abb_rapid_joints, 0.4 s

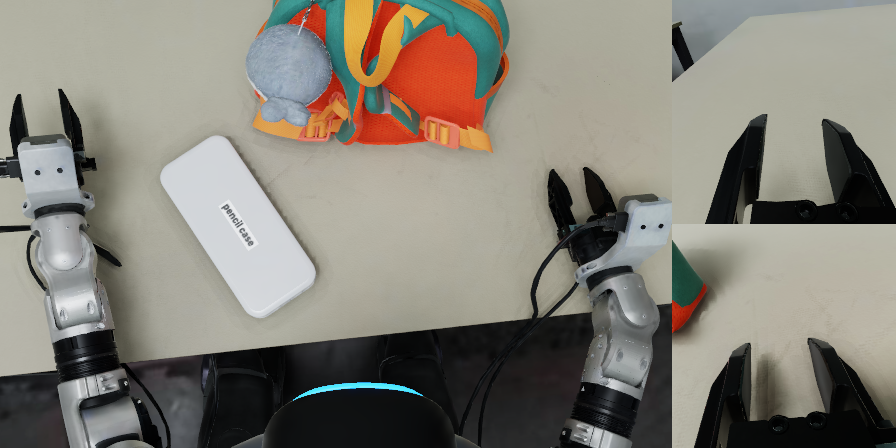R joints -3 -26 -22 4 31 20 28, 322 -253 17, 94 21 -27, 14 -95 -27, 37. L joints -19 25 14 15 -12 1 -3, 383 322 87, 97 23 -5, 22 -96 -19, 37. Camera 115 10 914, 17 0 -99, 1 -100 0
T_ROB_R: MoveAbsJ [-2.5,-26.3,-22.2,4.3,31.0,20.0,28.2], vmax, fine, tool0;
T_ROB_R: g_MoveTo 37.4;
T_ROB_L: MoveAbsJ [-19.0,24.7,14.0,15.2,-11.8,1.4,-2.9], vmax, fine, tool0;
T_ROB_L: g_MoveTo 37.3;

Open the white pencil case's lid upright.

T_ROB_R: MoveAbsJ [6.1,-25.6,-15.9,-11.9,28.7,21.2,29.1], vmax, fine, tool0;
T_ROB_R: g_MoveTo 0.0;
T_ROB_L: MoveAbsJ [-17.3,30.2,12.5,12.3,-15.8,7.1,-14.2], vmax, fine, tool0;
T_ROB_L: g_MoveTo 0.0;
